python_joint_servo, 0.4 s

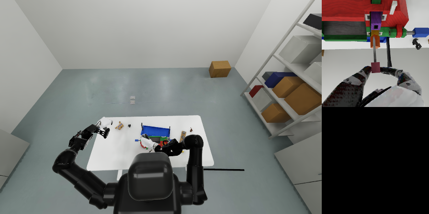R joints 103 -8 -31 105 -137 11 -33, 410 48 151, 77 5 -64, -4 100 3, 13, tips -1 129 191, -1 165 211, -15 121 160, -37 126 155, -59 132 151. L joints -99 58 37 -68 82 5 -18, 512 374 185, 19 -9 -98, 89 -41 21, 31, tips 6 103 200, 7 168 213, 18 115 159, 40 119 155, 62 123 151. Camera -51 -45 1141, 63 -3 -77, -3 -100 2
right.servo_j([1.801, -0.142, -0.541, 1.827, -2.397, 0.189, -0.577])
right.gripper.move(0.013)
right.move_thumb(-0.001, 0.129, 0.191)
right.move_index(-0.001, 0.165, 0.211)
right.move_middle(-0.015, 0.121, 0.160)
right.move_ring(-0.037, 0.126, 0.155)
right.move_little(-0.059, 0.132, 0.151)
left.servo_j([-1.731, 1.017, 0.654, -1.183, 1.428, 0.092, -0.317])
left.gripper.move(0.031)
left.move_thumb(0.006, 0.103, 0.200)
left.move_index(0.007, 0.168, 0.213)
left.move_middle(0.018, 0.115, 0.159)
left.move_ring(0.040, 0.119, 0.155)
left.move_little(0.062, 0.123, 0.151)

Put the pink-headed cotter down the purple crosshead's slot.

right.servo_j([1.627, -0.077, -0.512, 1.878, -2.515, 0.457, -0.775])
right.gripper.move(0.000)
left.gripper.move(0.035)
